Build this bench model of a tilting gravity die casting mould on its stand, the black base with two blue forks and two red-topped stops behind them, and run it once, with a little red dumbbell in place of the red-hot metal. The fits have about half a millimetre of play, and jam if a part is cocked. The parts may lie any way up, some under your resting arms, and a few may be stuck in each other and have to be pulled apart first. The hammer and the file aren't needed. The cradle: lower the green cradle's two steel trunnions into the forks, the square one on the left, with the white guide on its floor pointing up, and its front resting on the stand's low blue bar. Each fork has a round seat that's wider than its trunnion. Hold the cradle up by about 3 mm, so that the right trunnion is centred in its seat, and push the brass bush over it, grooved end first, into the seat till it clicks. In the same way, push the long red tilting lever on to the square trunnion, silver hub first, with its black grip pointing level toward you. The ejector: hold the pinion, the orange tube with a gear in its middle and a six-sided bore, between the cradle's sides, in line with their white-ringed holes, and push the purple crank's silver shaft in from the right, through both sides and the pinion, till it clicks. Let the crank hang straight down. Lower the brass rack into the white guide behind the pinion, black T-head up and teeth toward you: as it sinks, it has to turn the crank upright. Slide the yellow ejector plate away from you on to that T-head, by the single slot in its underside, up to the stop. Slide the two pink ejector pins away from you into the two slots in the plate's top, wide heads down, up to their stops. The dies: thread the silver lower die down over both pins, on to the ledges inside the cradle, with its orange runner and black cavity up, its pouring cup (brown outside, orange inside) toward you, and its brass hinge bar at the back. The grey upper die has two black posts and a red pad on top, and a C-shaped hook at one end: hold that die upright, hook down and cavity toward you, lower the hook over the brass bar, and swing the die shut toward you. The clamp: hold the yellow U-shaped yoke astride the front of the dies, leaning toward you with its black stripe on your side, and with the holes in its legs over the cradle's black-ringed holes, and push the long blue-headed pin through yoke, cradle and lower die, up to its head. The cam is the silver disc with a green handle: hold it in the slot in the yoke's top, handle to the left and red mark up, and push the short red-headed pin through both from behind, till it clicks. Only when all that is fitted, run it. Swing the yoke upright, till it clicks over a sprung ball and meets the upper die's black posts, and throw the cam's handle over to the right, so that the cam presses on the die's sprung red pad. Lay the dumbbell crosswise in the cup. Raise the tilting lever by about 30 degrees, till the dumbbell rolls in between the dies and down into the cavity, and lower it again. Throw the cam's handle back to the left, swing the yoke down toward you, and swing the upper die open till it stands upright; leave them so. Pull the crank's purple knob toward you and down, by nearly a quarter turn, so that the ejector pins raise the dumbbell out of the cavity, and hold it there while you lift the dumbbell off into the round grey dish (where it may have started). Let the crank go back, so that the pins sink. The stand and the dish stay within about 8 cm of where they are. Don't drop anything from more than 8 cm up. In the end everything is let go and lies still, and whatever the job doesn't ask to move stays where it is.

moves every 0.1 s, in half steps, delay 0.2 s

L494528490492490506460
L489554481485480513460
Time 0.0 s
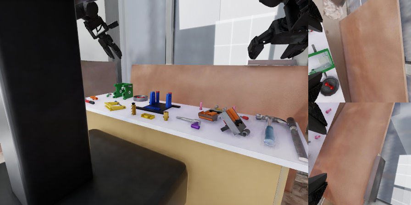C514 R604498406519559579597499477083e512452326 L443497520543582538564502423083e375451434

L495566473480478514460
L496566477484480509462
L500538484488486508479
L498532486487486509488e469476553
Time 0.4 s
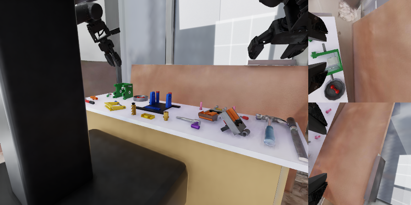C514 R604498406519559579597499477083e512452326 L440508517531588535573501432042e380454435

L489532491486484512500e477478556
L487538488483482511500e497490542
L492526491488486508500e501494528
L496518495493492504500
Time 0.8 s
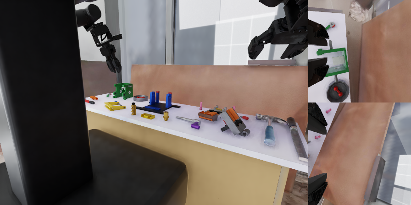C514 R604498406519559579597499477083e512452326 L439516513522592531579501439026e380453439

L499518496494492502500
L501520492494492502500
L500516494495494504500
L499512496497496503500e495494512
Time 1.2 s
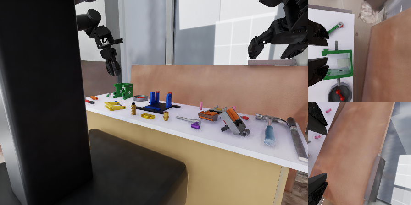C514 R604498406519559579597499477083e512452326 L438520512517595527584501445026e382453442

L503512495496498501500e489492512
L496512495497496503500
L499510496497496503500
L502510496496496501500
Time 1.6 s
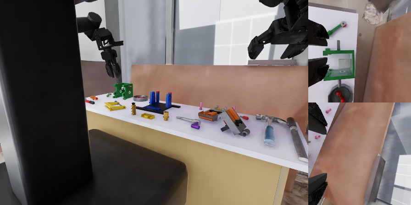C514 R604498406519559579597499477083e512452326 L437523511514596525585502448026e382453443

L502506499e482488516
Le476486515
L496504498
L499504496
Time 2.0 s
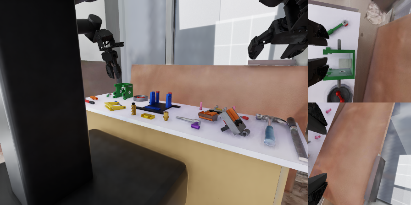C514 R604498406519559579597499477083e512452326 L438524511513596524586501450026e382452444

hold
hold
hold
hold
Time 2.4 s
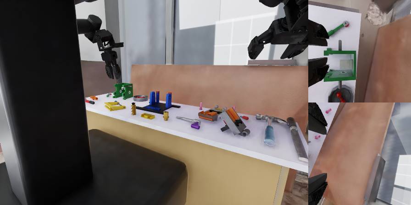C514 R604498406519559579597499477083e512452326 L437525510512596523586501450026e380451445

L503504500
L503508500
L501512502e477484517
L500512503e471478522
L494514500
L500514497
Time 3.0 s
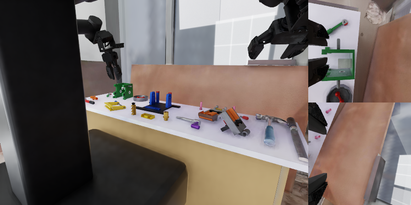C514 R604498406519559579597499477083e512452326 L438526511513596524587501450026e378450446

L501512502
L501510502e484484519
L501510504e481482521
L498512501
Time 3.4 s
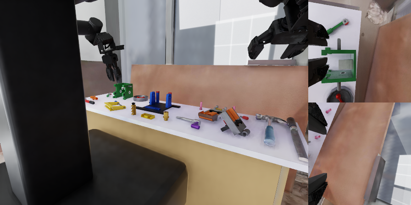C514 R604498406519559579597499477083e512452326 L438529511513596523586501450026e376448448

L503512500
L503510503
L501510504
L501510504e496494511
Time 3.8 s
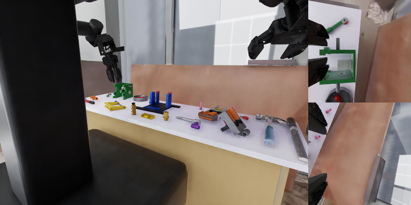C514 R604498406519559579597499477083e512452326 L438531511512596523586501450026e374446450

L501510504e496492511
L503510503
L503510503
L501510504
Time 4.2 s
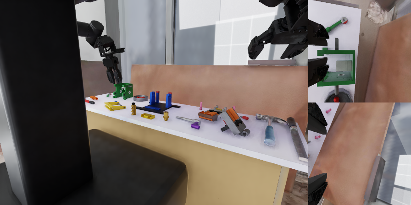C514 R604498406519559579597499477083e512452326 L438533512512596523586501450026e374446451

L503512503
L503510503
L504510505
L504510505
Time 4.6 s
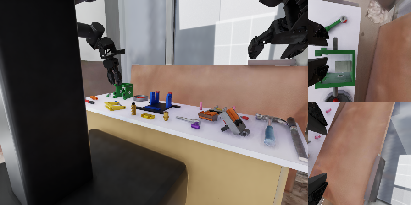C514 R604498406519559579597499477083e512452326 L438535512512596523586501449026e375446452

L504510502
L504510502
L506506500
L504502502
